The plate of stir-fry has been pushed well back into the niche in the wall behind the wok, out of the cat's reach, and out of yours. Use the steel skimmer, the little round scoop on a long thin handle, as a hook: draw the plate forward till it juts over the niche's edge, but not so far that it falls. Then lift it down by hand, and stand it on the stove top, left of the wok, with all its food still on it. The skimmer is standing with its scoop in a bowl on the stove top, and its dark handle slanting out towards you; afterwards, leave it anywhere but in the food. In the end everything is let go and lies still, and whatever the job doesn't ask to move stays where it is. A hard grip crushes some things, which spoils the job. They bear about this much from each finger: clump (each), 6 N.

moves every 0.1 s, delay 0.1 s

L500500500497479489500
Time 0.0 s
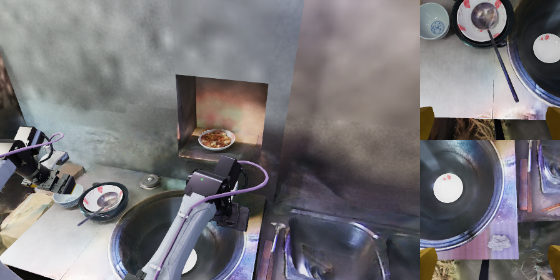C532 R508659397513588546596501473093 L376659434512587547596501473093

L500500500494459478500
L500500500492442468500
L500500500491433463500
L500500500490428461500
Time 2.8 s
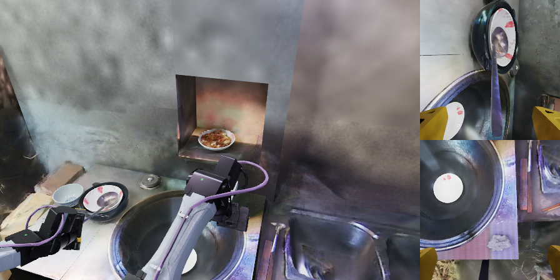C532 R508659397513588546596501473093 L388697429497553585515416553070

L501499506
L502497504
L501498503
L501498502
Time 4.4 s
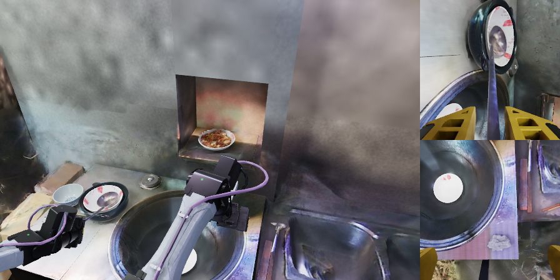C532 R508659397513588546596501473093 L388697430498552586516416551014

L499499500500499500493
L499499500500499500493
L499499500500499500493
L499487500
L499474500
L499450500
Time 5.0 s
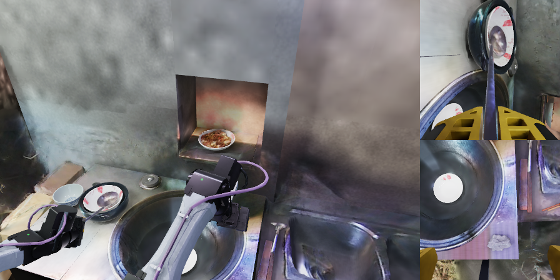C532 R508659397513588546596501473093 L388696430498552585516416552008

L499431500
L500420501506501499493
L501419500510502498493
L503442500515505499493
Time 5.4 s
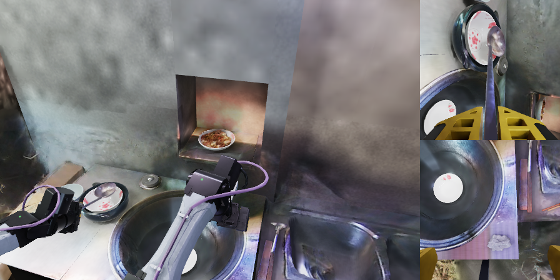C532 R508659397513588546596501473093 L389678431498552585515416552008

L506460500520508501493
L508469501525510501493
L511466505531511499493
L511464507527509497493
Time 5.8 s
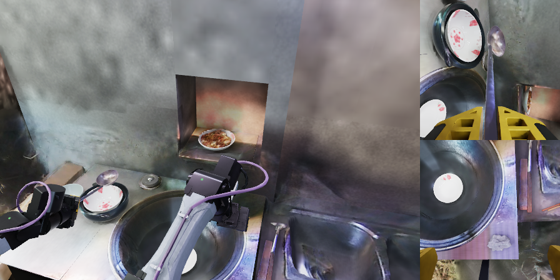C532 R508659397513588546596501473093 L389673430503543590520411541008

L510461507522507496493
L509462506517505495493
L507467504514504495493
L506472502512503495493
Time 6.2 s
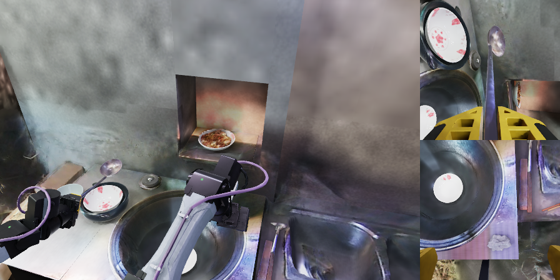C532 R508659397513588546596501473093 L391670432507532594523407530008

L505474502511503495493
L504476501510503495493
L504481501508502496493
L503487501505501497493
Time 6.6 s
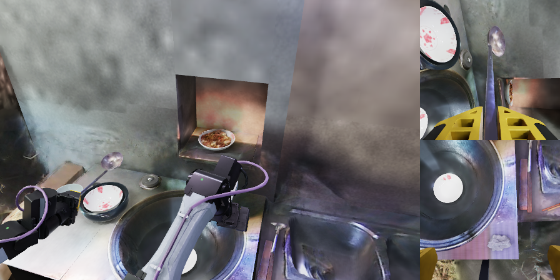C532 R508659397513588546596501473093 L391666432510526596521405523008

L502493502503500498493
L501498501
hold
hold
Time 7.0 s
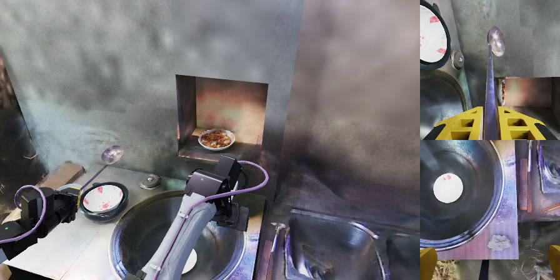C532 R508659397513588546596501473093 L392663432511521597519404519008

L501503500
L500503500
L500502500
hold
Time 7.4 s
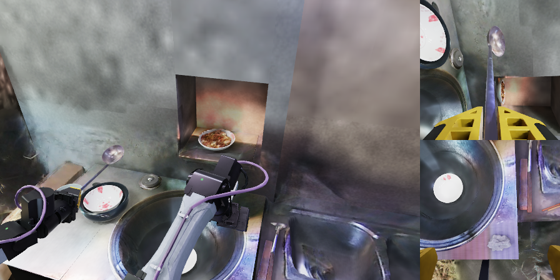C532 R508659397513588546596501473093 L392663432511521597519404519008

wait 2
L499501500502504523493
L499501500505509546493
L499500500507513565493
L499500500508516575493
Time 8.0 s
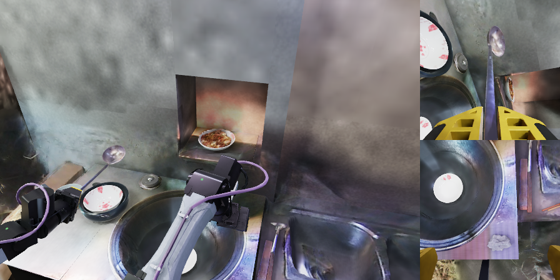C532 R508659397513588546596501473093 L392663432511521597541410515008

L499500500509517580493
L499499499509517582493
R501502512504504505500 L499499500509517584493
R502504524508508510500 L499500500509517584493
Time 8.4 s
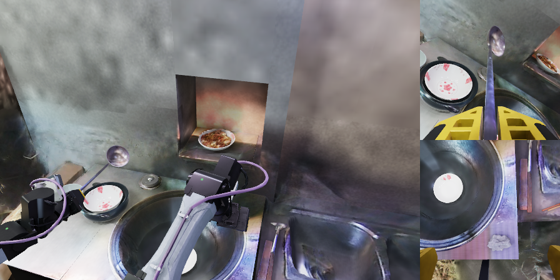C532 R508659397513588547596501472093 L393663432512521597592461497008

R503505533510510513500 L504488509510518564493
R504505537512511514500 L510478518510518543493
R504501533512510512500 L514472522508518524493
R503499532513510512494 L522458524510520513493
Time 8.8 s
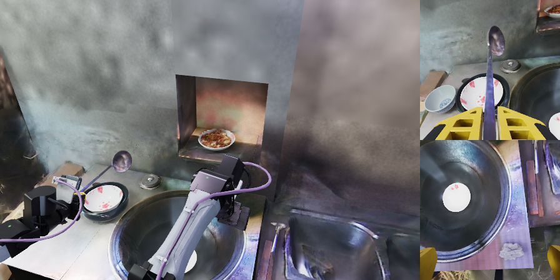C532 R509662405508586550593512464093 L393665435514525596596522481008

R503498533513510513494 L529449524513522508493
R504500532512509512500 L531445521514521504493
R504501533512509513500 L535446520516521504493
R504500533513510513500 L537450519516520504493
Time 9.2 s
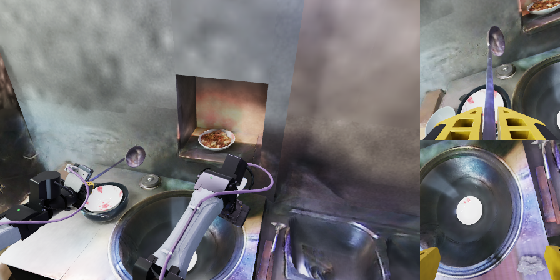C532 R510663412504582557587525458088 L400659443526524593587535466008

R504499532513510512500 L537452519515519504493
R504498532513509512495 L541455515516517504493
R504498533513509511495 L545456511517515504493
R503498534513509512500 L548457509518514505493
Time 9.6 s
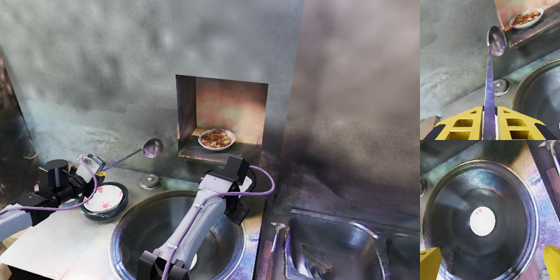C532 R511664420502577564579538452085 L410654449539520590578544456008

R502497527510506509500 L537460505516511502493
R503496527510506509500 L534462507516509502493
R501497528511506509500 L535463508517507503493
R501498530512507510500 L544464510518508504493
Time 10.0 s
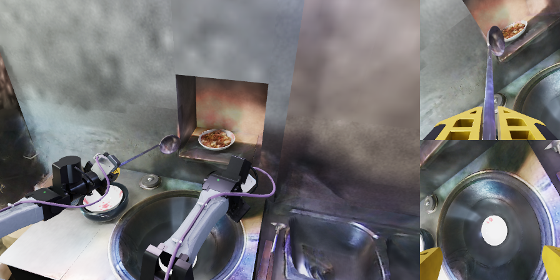C532 R513665426501572569571548448083 L422651451548516586569554451008

R500499526510505508500 L535466508516506502493
R500497527510505508495 L529467514516504503493
R500496529511505509494 L527466521518502504493
R500497531512506510500 L534465527519502505493
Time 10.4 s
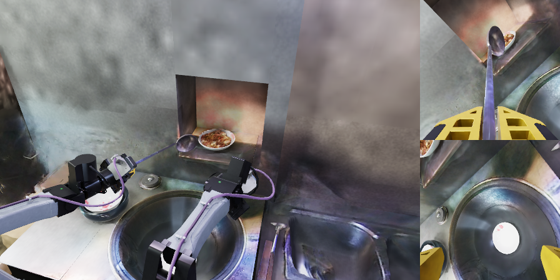C532 R514666432501567574562557447080 L434651454554513583560564451008

R499498526510505508500 L528469520516502503493
R499497527510505509500 L525471523516502503493
R500495529511505509500 L522471528517501504493
R500496531512506510500 L526470536518501505493
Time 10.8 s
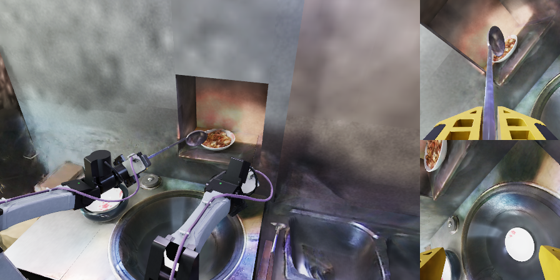C532 R514667438501563578553566446078 L444651461556510582552574456008

R500498526510505508500 L520472528515501503493
R499497526511505508495 L517476529515501504493
R500495528512506508495 L516477532515501505493
R501496531512507509500 L520478540516501506493
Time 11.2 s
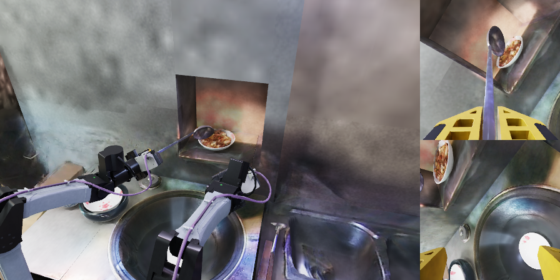C532 R515668444502557582544573448075 L451651470556507582544582463008

R501496526510505507500 L514480532514501504493
R502496526510506507500 L511485533513501504493
R503495526511507508500 L512487534514501505493
R503496529512508509500 L516487541516501506493
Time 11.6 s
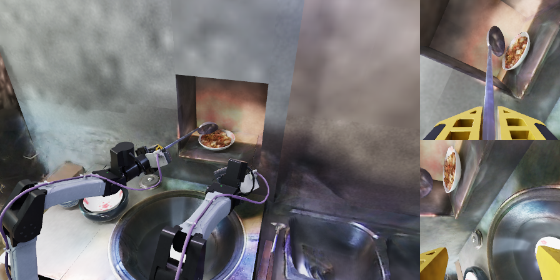C532 R515669450502552586534580451074 L456653481555505583536589471008

R503498525510507507500 L512487532513502504493
R504497525510507507495 L511490531513502505493
R504495526511508507495 L511491533513502505493
R505495529512509508500 L514492540515502506493
